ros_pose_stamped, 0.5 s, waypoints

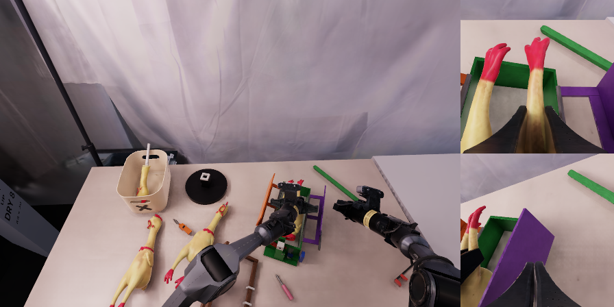R 389 -335 166, 79 24 -57, 0 -92 -40, 0. L 447 -206 118, 71 -46 -53, -39 -89 26, 15. Camera -63 51 894, 70 -1 -71, -3 -100 -2
right_pose: {position: {x: 0.3888, y: -0.3355, z: 0.1662}, orientation: {x: -0.881, y: 0.089, z: -0.427, w: 0.182}}
right_gripper: {position: 0.0000}
left_pose: {position: {x: 0.4471, y: -0.2060, z: 0.1177}, orientation: {x: 0.868, y: -0.119, z: 0.436, w: 0.207}}
left_gripper: {position: 0.0149}

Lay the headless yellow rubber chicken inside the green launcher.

right_pose: {position: {x: 0.3888, y: -0.3356, z: 0.1658}, orientation: {x: -0.880, y: 0.092, z: -0.429, w: 0.182}}
left_pose: {position: {x: 0.4466, y: -0.2056, z: 0.0970}, orientation: {x: 0.869, y: -0.118, z: 0.434, w: 0.205}}
left_gripper: {position: 0.0000}
